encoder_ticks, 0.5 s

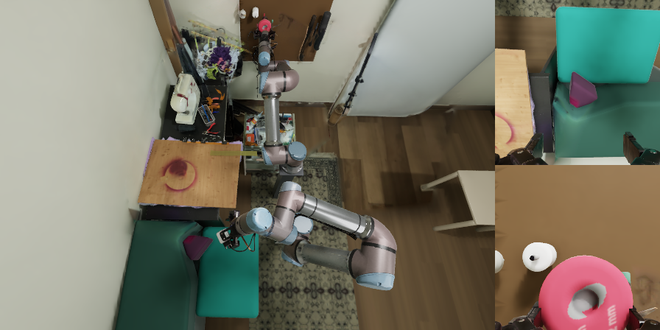R joints 5 -34 67 -213 -96 -179, 195 -1141 298, -1 -100 0, -100 1 -1, 85. L joints 73 -125 112 -101 -80 -15, 374 281 404, 44 4 -90, -3 100 3, 87. Camera 284 394 1450, 1 -38 -93, -100 -2 0
2110,1656,2811,-375,953,9,85,2879,623,3327,896,1133,1872,87

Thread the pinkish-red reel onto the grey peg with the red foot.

2110,1662,2798,-367,954,9,46,2879,623,3327,896,1133,1872,88
